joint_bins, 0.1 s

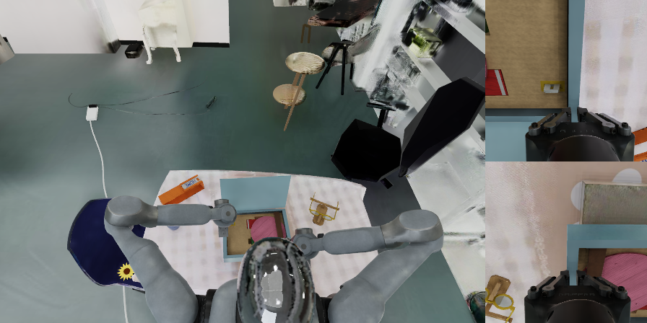R joints 37 41 -102 137 -45 -4 -62, 352 -165 108, 42 4 -91, -9 100 0, 11. L joints -26 -44 86 -118 36 1 68, 465 150 110, 42 4 -91, -9 100 0, 11. Camera -114 61 1258, 63 0 -78, 2 -100 1

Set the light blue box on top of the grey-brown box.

125 127 129 129 126 128 126 0 129 128 129 126 129 130 129 0
